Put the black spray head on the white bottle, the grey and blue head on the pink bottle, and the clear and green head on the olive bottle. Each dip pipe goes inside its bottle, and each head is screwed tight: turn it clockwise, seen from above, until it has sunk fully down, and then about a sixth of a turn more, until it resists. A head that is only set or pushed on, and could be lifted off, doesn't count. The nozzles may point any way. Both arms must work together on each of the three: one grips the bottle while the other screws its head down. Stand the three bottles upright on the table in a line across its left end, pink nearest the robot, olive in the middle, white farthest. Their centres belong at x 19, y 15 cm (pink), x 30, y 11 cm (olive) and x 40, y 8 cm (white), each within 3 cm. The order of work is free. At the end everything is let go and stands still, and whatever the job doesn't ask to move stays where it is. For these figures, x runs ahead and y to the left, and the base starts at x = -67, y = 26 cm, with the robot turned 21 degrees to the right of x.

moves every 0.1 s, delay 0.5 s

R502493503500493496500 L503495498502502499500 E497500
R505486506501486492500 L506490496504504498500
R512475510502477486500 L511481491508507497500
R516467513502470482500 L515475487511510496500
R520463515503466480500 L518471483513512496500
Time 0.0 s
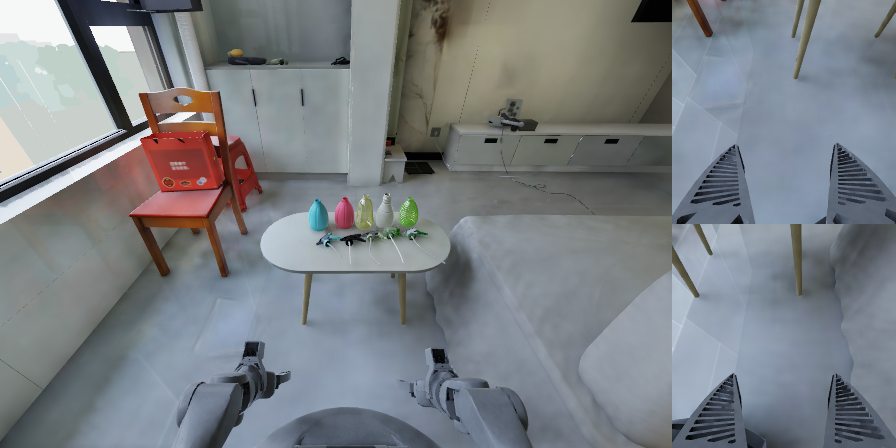C536 R557714341502588548600501494119e549605228 L444713348496585552600502505119e435605230 E500536

R523462517503465479500 L519469480514513496500
R523461517503465478500 L520467479514514495500
R524459520504465478500 L519466479514514495500
R524458521504466478500 L520466480515514495500
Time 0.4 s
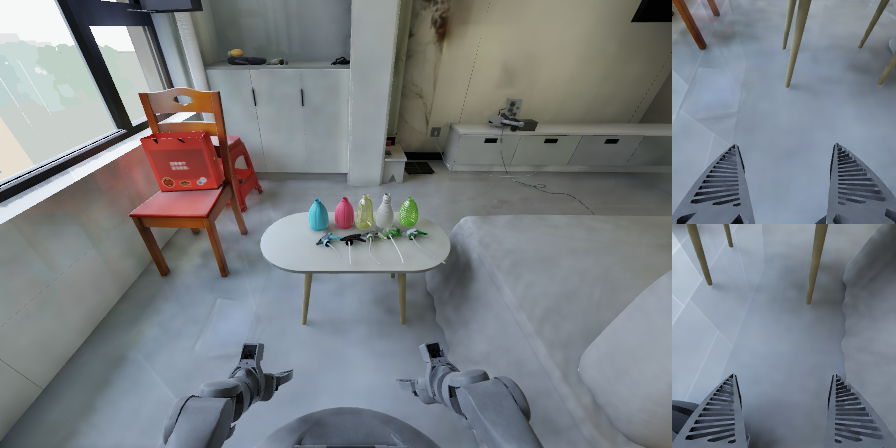C536 R558708343501587550598488518119e559606228 L447707347503581559600498498119e432603223 E500536

R522457522504465478500 L521466480515515495500
R521455523505465479500 L519468479514514495500
R521454524505465479500 L519467480514514495500
R519454521504465478500 L519469481514513495500
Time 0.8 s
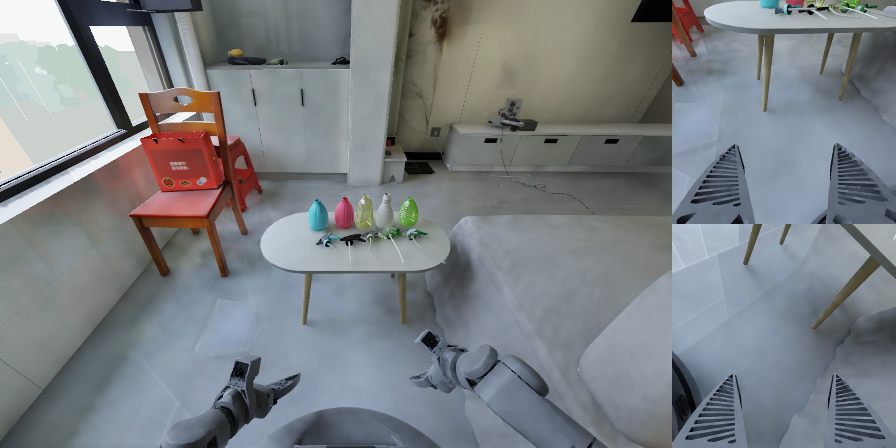C536 R564694347499585552571464561119e587601232 L455694343520566572597494479119e423596208 E500536

R518453522505465478500 L517470482513512495500
R518453522505465479500 L514476485511510496500
R517455519504465479500 L511480489509509497500
R518455517504466478500e516462506 L508485492507507498500
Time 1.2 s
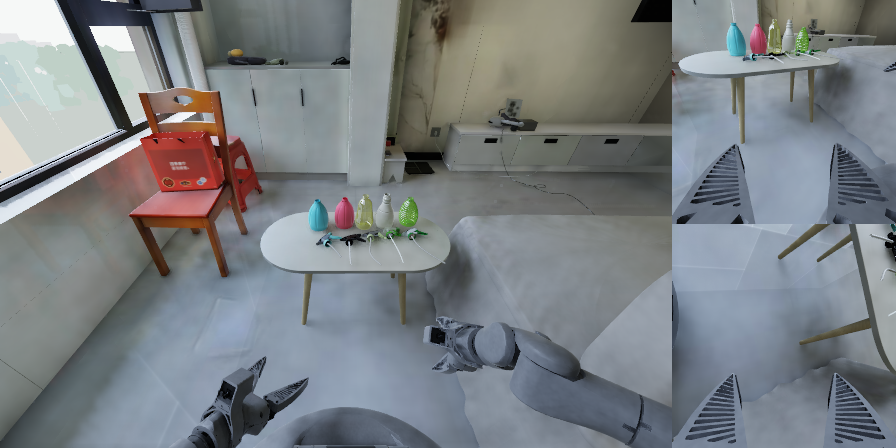C536 R572679354497584554522447582119e611585242 L464679337540548578590493458119e416589200 E500536

R518455517504466478500e512465505 L505487496505505498500
R518460513503466478500 L502493498503502499500
R518458515503466478500
R518459514503466478500
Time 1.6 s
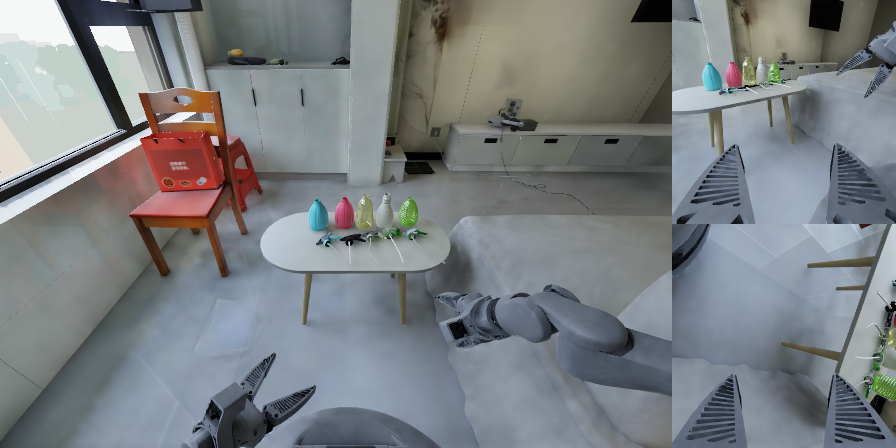C536 R578661363493582557465445576119e624567248 L471667332555531577582496443119e413586199 E500536

R516466508502466479500
R516466510502469481500
R514465512502471482500
R509469512503479487500
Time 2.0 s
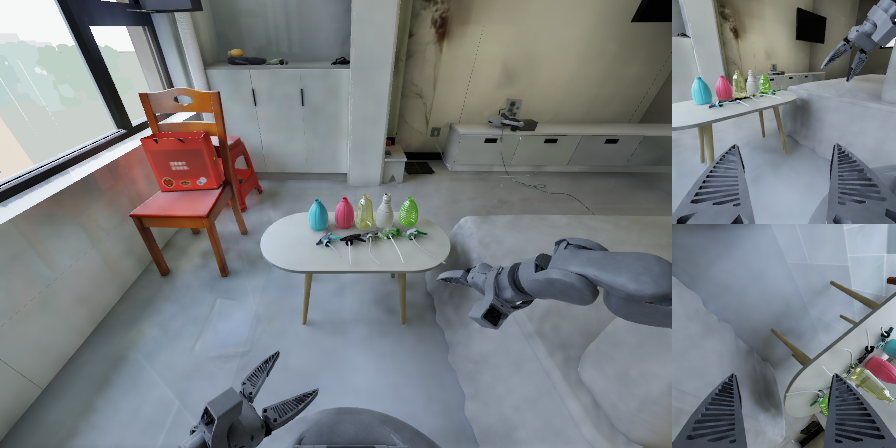C536 R584640373490581558420459544119e629554251 L473663330560525576579498438119e411586200 E500536

R506476509503486491500e493513514
R504489504501493495500e494514508
R499506496498498499500
R499503498
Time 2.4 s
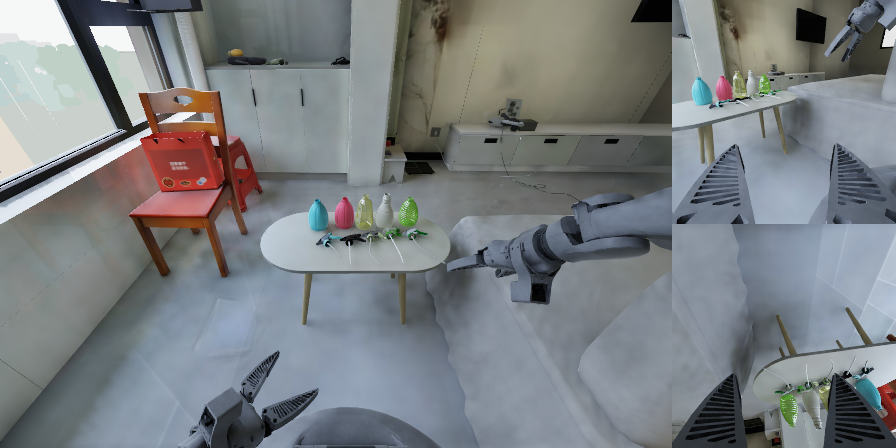C536 R589625379487582556401485500119e629551255 L473663330560525576579498438119e411586200 E500536

hold
hold
hold
B505501500
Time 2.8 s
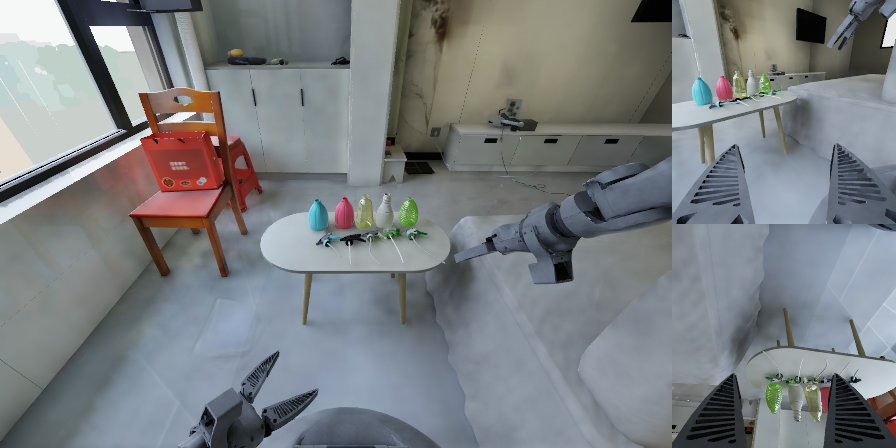C536 R590617382487582556402496483119e627554260 L473663330560525576579498438119e411586200 E500536

B509503501
B514505501
B518506500
B520507500
B521507500
B521507500
B521508500
B521508500
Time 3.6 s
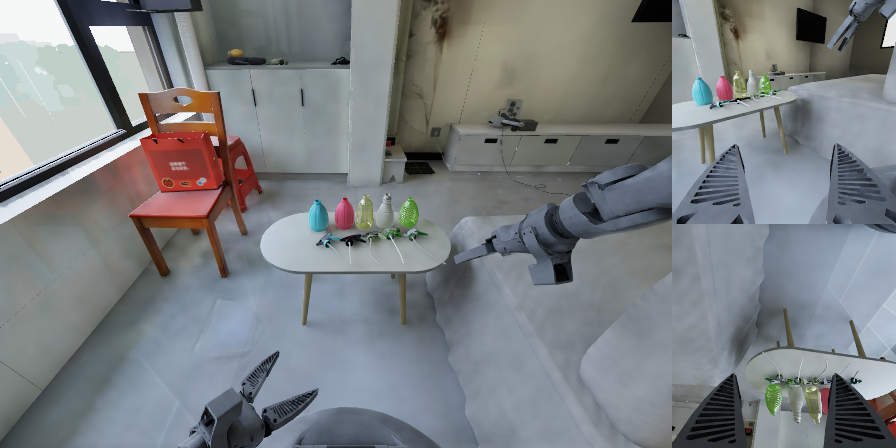C536 R592618383487582556402496482119e629555262 L475664330560525576579498439119e414588200 E500536

B521508500
B521508500
B521508500
B521508500
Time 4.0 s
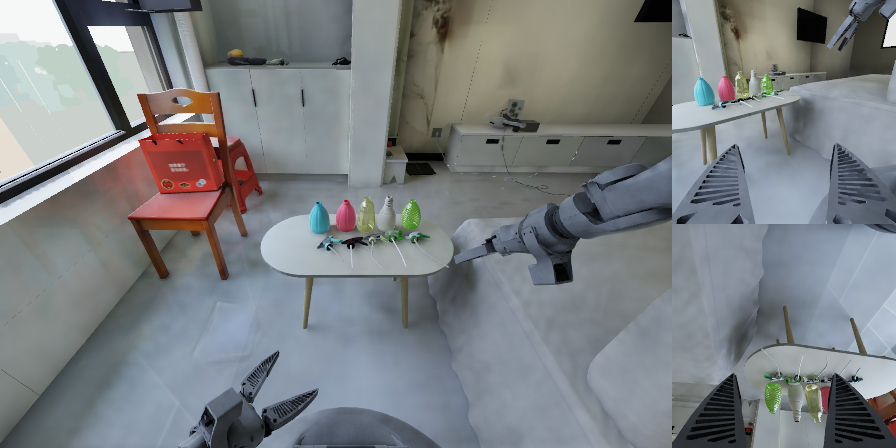C536 R591619381487582556402496482119e628556260 L474665329560525576579498439119e413589199 E500536

B521507500
B521507500
B521507500
B521508500
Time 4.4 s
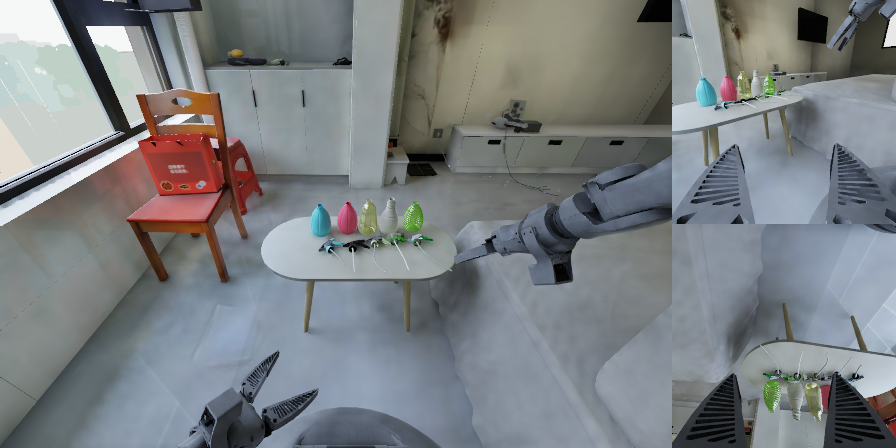C535 R593615383487582556402496482119e630552262 L476662331560525576579498438119e415585201 E500536

B521508500
B521508500
B521508500
B521508500
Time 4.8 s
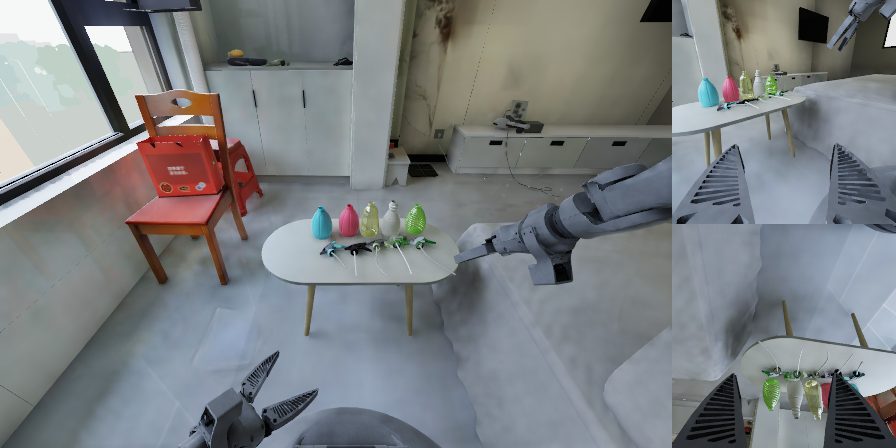C536 R594620381487582555402496482119e631557260 L477666329560525576579498439119e416590199 E500536

B521508500
B521508500
B522507500
B522507500
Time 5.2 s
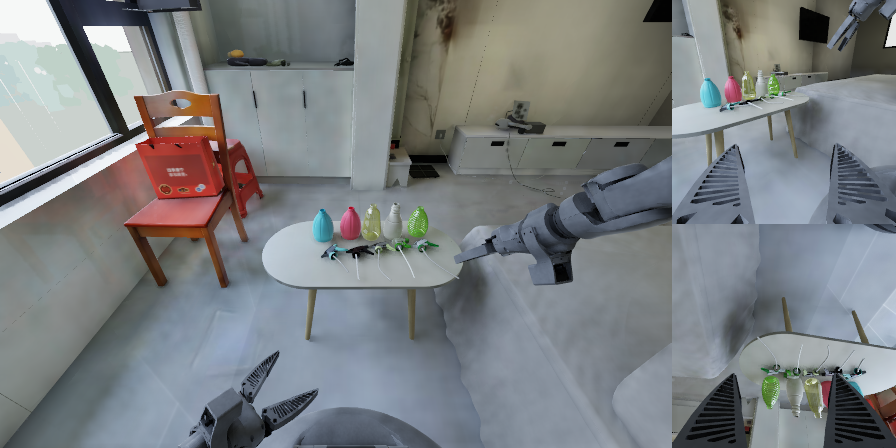C536 R595615380487582555402496482119e632552259 L478661328560525576579498439119e417584198 E500536

B522507500
B521508501
B521508500
B521508500
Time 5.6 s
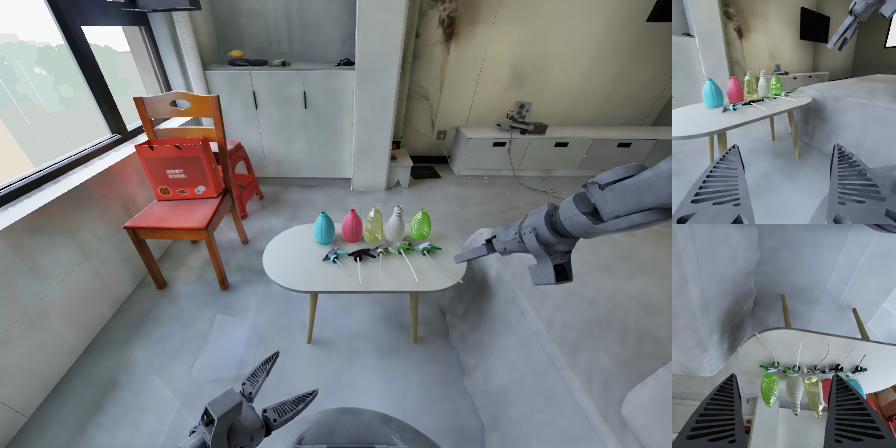C536 R592614379487582555402496482119e629551258 L476660327560525576579498439119e414584197 E500536

B521508500
B521508500
B521508500
B521507500
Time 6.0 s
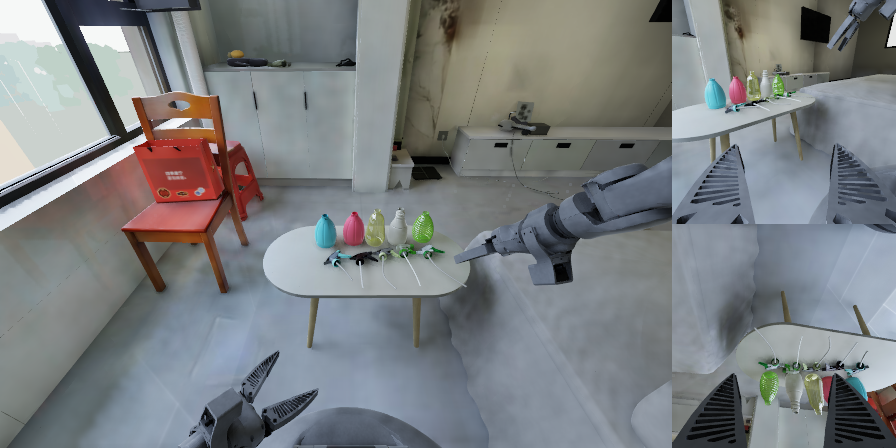C535 R588618386486582555402496481119e626555265 L471664333559525577579498439119e411587202 E500536

B521507500
B521507500
B521508501
B521508501
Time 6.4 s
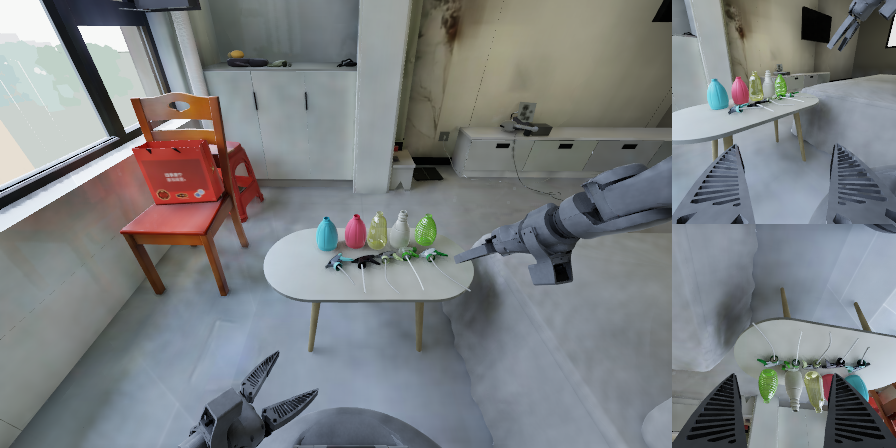C535 R596615378487582555402496482119e633552257 L479661326560525576579498439119e418585196 E500536

B521508500
B521508500
B521508500
B521508500
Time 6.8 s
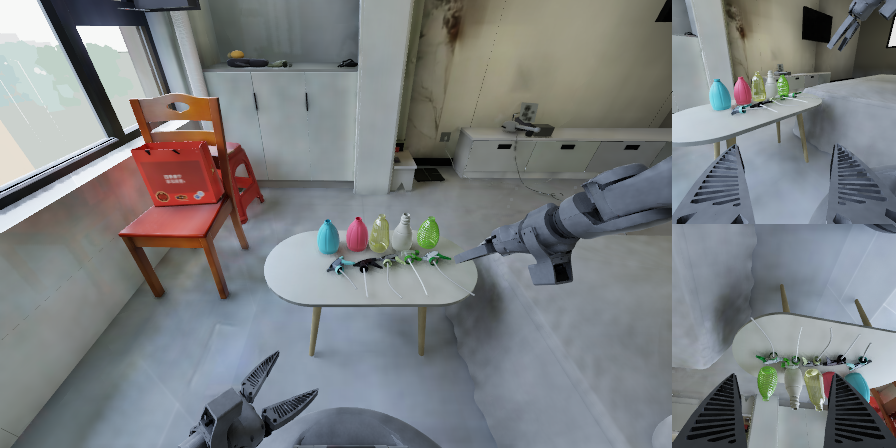C536 R592620384487582555402496482119e629557263 L475666332560525576579498439119e414590202 E500536

B521508500
B521507500
B521507500
B521507500
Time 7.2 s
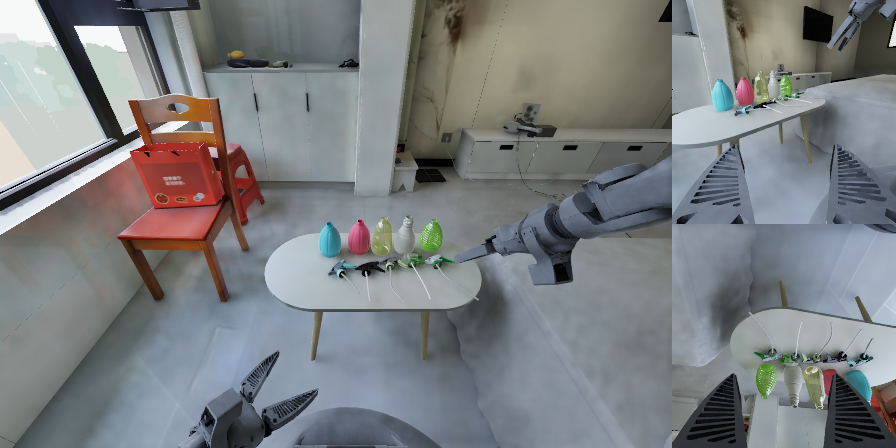C536 R591620380487582555402496482119e628557259 L474666328560525576579498439119e413589198 E500536

B521508500
B521508501
B521508501
B522508500
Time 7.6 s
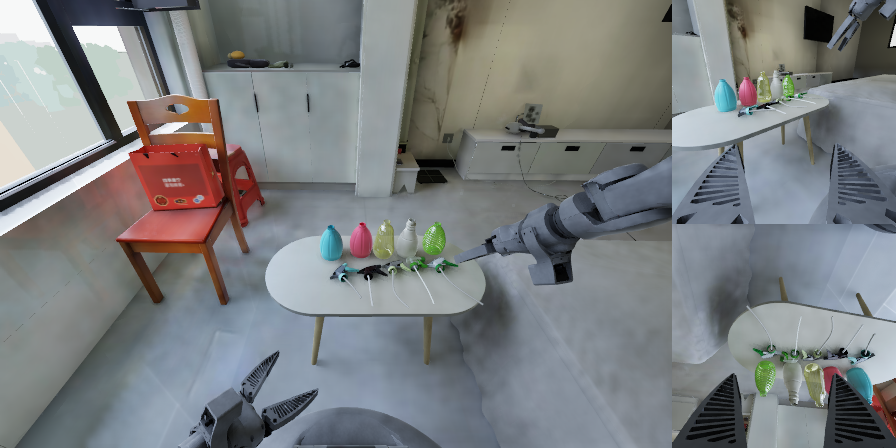C536 R592617379487582556402496483119e629555258 L475664327560525576579498438119e413587198 E500536

B522508500
B522508500
B521508500
B521507500
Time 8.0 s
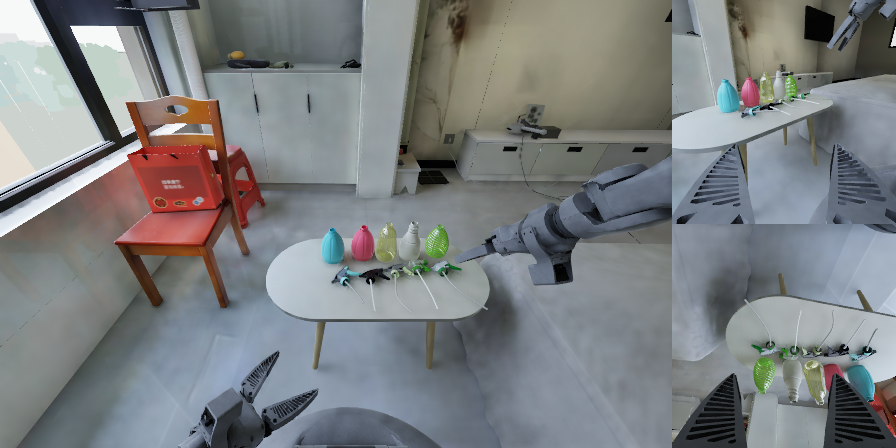C536 R591622382487582556402496483119e628559261 L474668331560525576579498438119e412591201 E500536

B521507500
B521507500
B521508500
B521508500
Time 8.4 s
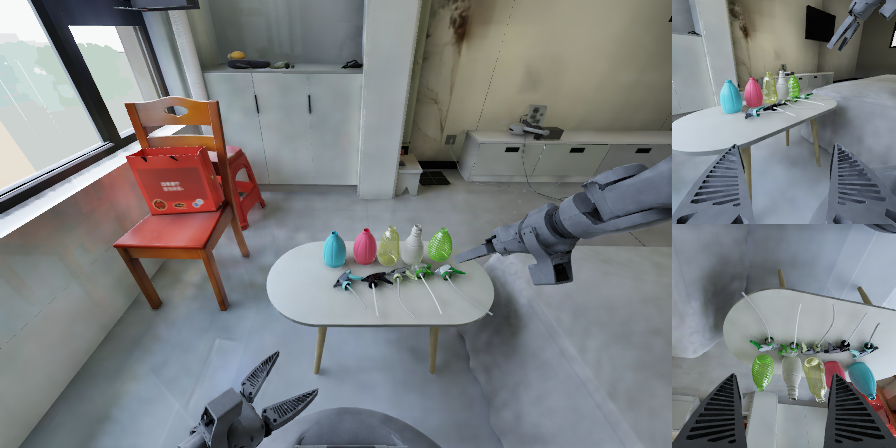C536 R593621378486582555402496482119e630558257 L476667325559525576579498439119e416590194 E500536

B521508500
B521508501
B521508501
B521508500
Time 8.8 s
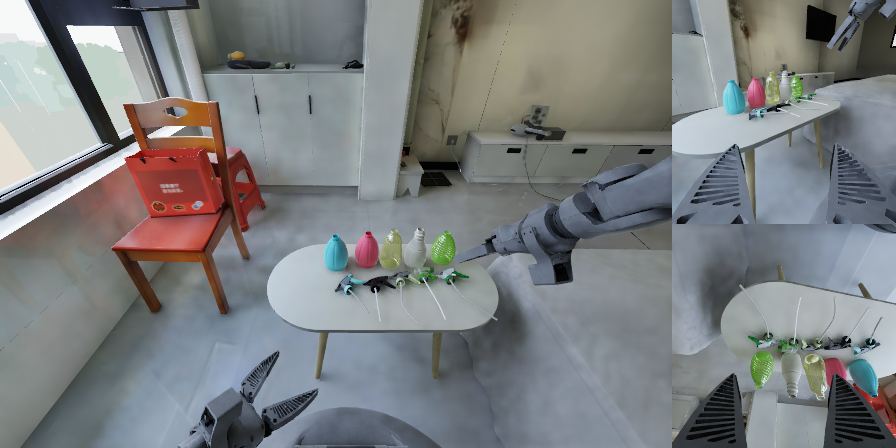C536 R593617382487582556401496483119e629554261 L476664331561525576578498438119e413587202 E500536

B521507500
B521507500
B521507500
B521508500
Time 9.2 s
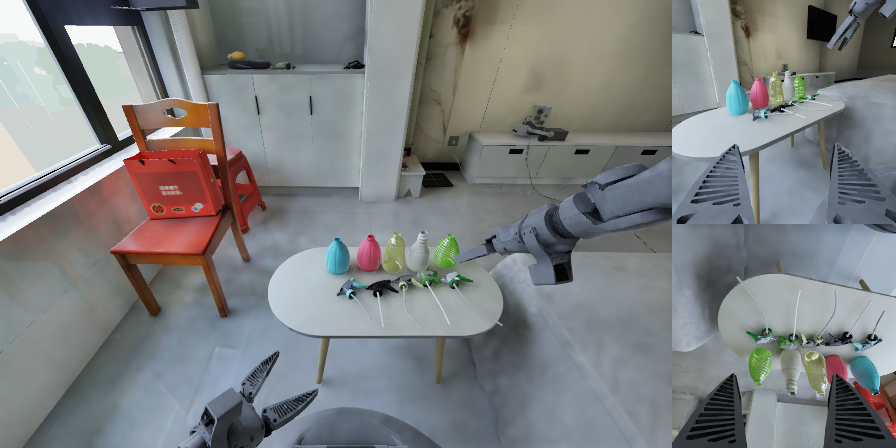C536 R593620386486582555402496482119e631557265 L477666333559525577579498439119e416589203 E500536

B521508500
B521508500
B521508501
B521508500
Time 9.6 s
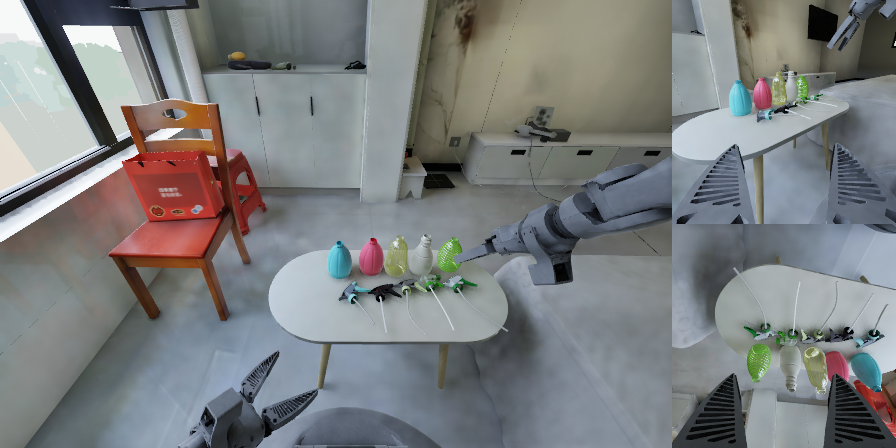C536 R593618385486582555402496481119e631555264 L477664332559525577579498439119e416588201 E500536

B521508500
B521508500
B521507501
B521507501
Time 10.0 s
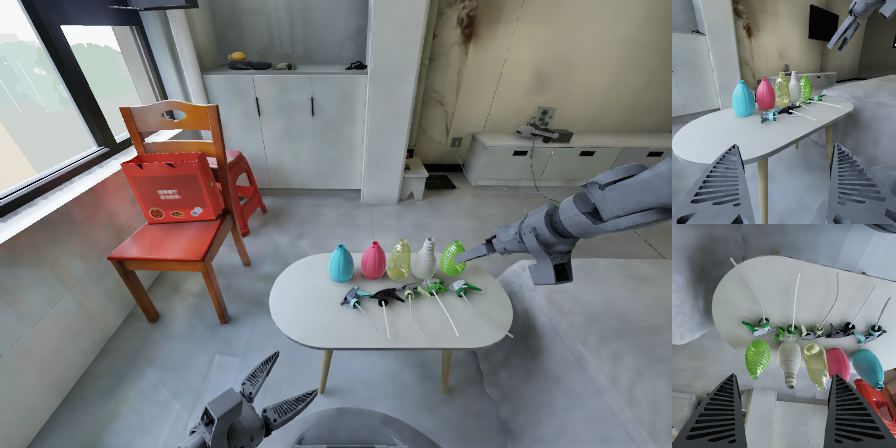C535 R589621384487582555402496482119e626559262 L473668332560525576579498438119e411591202 E500536

B521507500
B521508500
B522508500
B522508500
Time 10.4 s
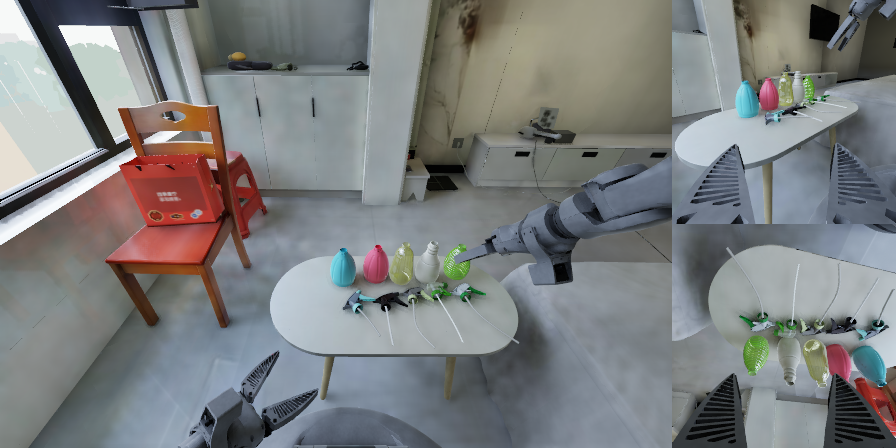C536 R592621387486582555402496481119e631558266 L476667333559525577580498440119e416590202 E500536

B522508500
B521508500
B521508500
B521508501
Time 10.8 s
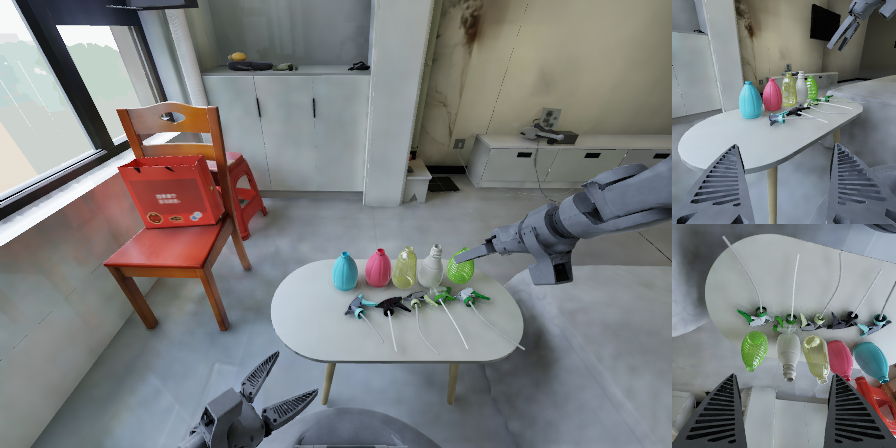C536 R593623381487582555402496482119e630560260 L477669329560525576579498439119e415592199 E500536

B521507500
B521507500
B521507500
B521508500
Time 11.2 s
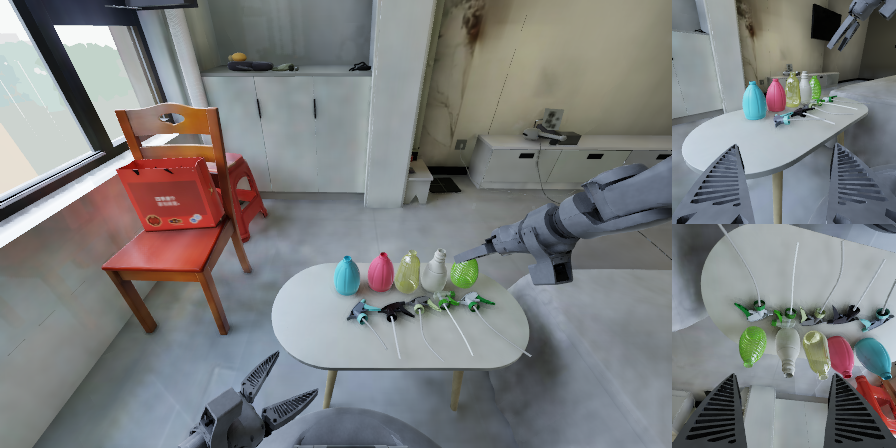C536 R594621382487582556402496483119e630559261 L477668330560525576579498438119e415591201 E500536

B521508500
B521508500
B521508501
B521508501
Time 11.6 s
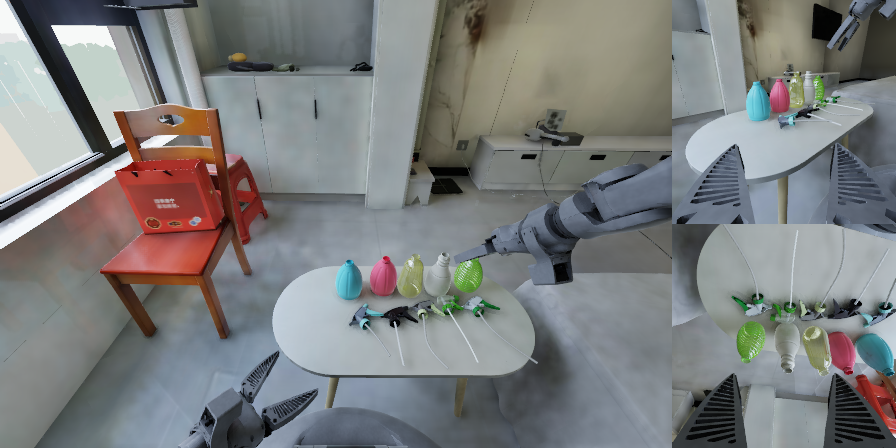C536 R591619383487582555402496482119e628557262 L474666331560525576579498439119e413589200 E500536

B521508500
B521507500
B521507500
B517506500
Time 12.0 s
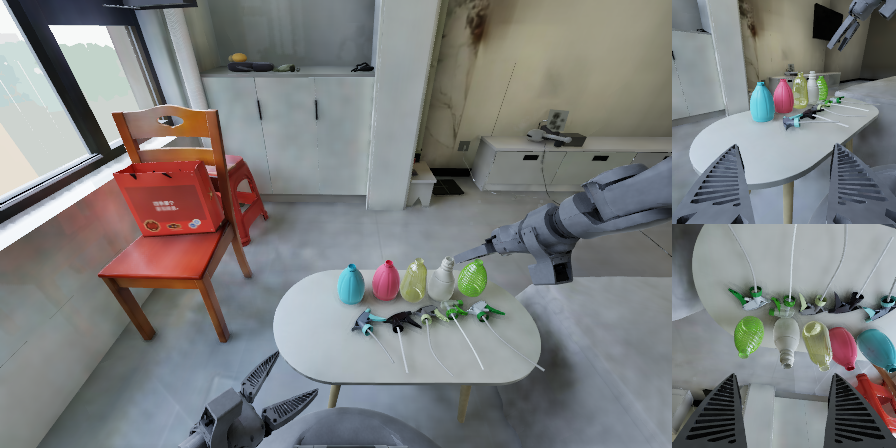C536 R593618380487582556402496483119e629555258 L475664329560525576578498438119e413588199 E500536

B512504500
B507503500
hold
hold
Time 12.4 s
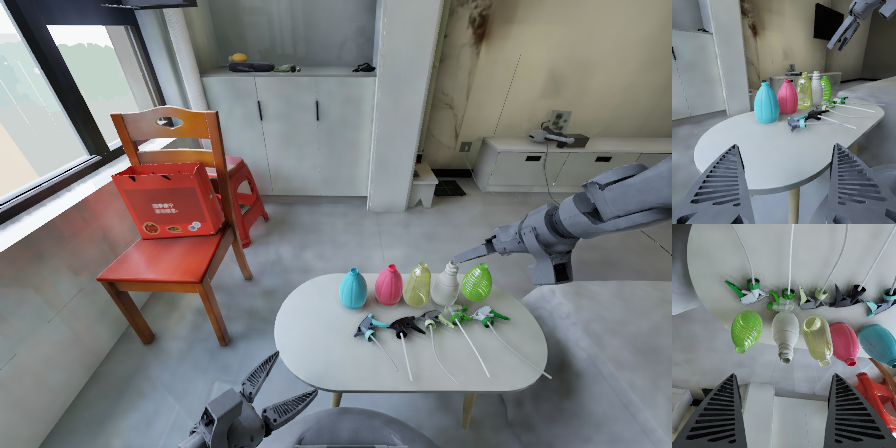C536 R591620384487582555402496482119e628557263 L474666332560525576579498439119e413590201 E500536

hold
hold
R498511507500499500460
R497521513500499501460
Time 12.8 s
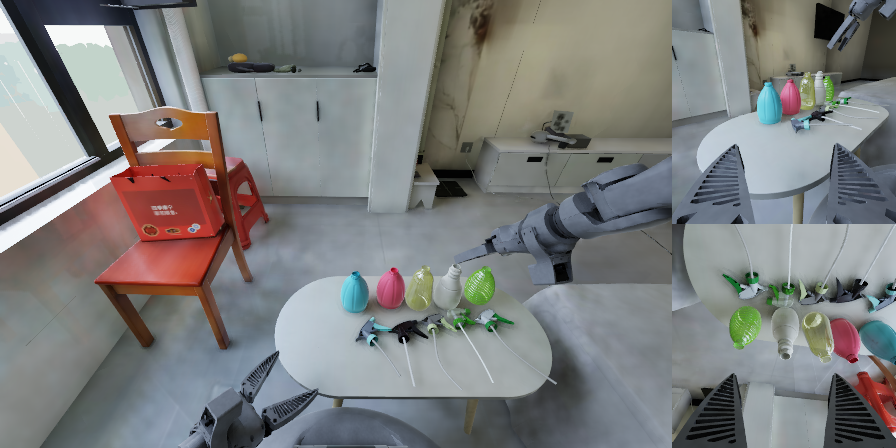C536 R592616383487582556402496483119e629553262 L475662332560525576579498438119e413585202 E500536

R494531520500500501460
R493537525500500501476e478535518
R490534524501499501485e479530517
R490529521
R493522517
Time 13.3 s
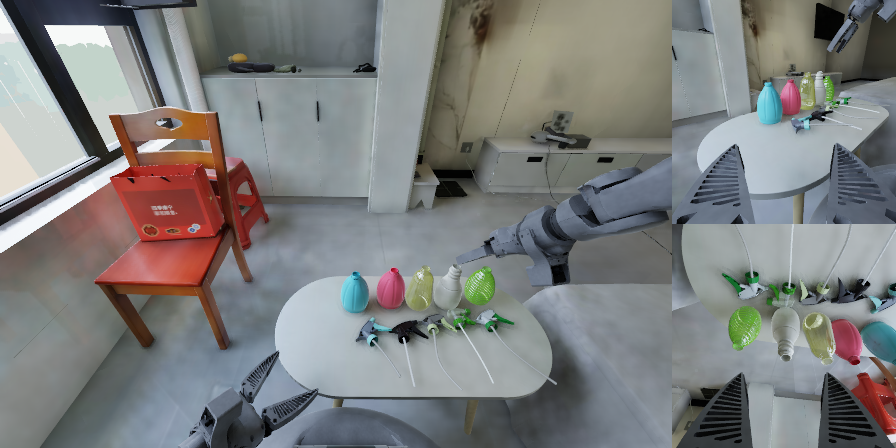C536 R592619385487582555402496482088e627556263 L475662332560525576579498438119e413585202 E500536

R495515517
R497507511
R499500506
R501499503
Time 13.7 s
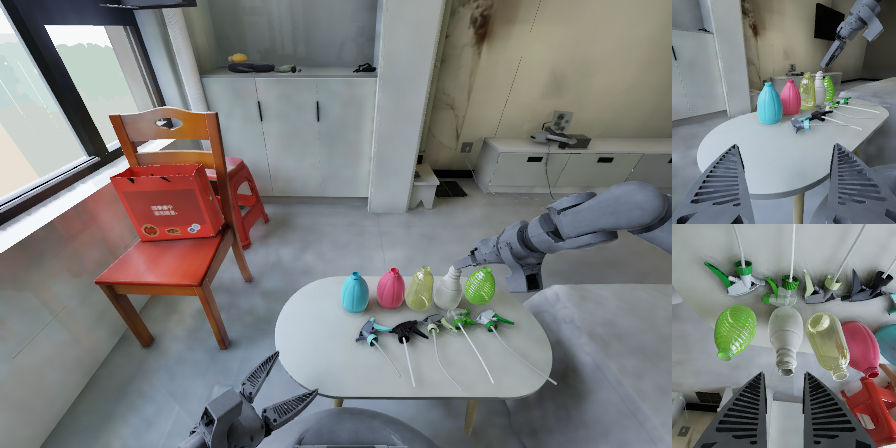C536 R590634393486582555402496481050e621567269 L475662332560525576579498438119e413585202 E500536

R501499502
R501499502
hold
hold
